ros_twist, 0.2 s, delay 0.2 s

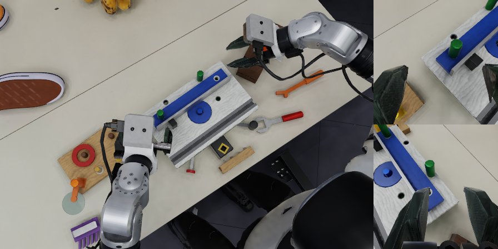R 356 -140 152, 48 66 -58, 81 -59 0, 36. L 331 99 147, 58 -51 -64, -67 -74 -1, 72. Camera 164 128 771, 20 -15 -97, -59 -81 1

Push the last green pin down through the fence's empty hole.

right_twist: {linear: {x: 0.007, y: 0.071, z: -0.034}, angular: {x: -0.07, y: 0.06, z: -0.22}}
right_gripper: {position: 0.037}
left_twist: {linear: {x: -0.010, y: 0.130, z: -0.046}, angular: {x: 0.04, y: 0.07, z: 0.29}}
left_gripper: {position: 0.082}
